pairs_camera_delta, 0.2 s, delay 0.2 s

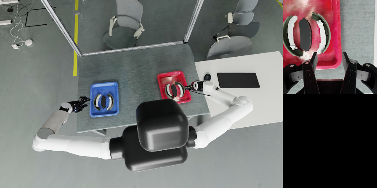R 391 -47 1180, -2 7 100, 99 -13 3, 52. L -418 66 1143, 43 -15 89, 51 -77 -38, 57. Camera 1260, -2 -36 -93

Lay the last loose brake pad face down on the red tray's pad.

R: position x=+7 y=-1 z=-7 rotation rx=+0.1 ry=+0.0 rz=+0.0 grip=+1 | L: position x=+0 y=+0 z=+0 rotation rx=+0.1 ry=+0.1 rz=+0.0 grip=+1
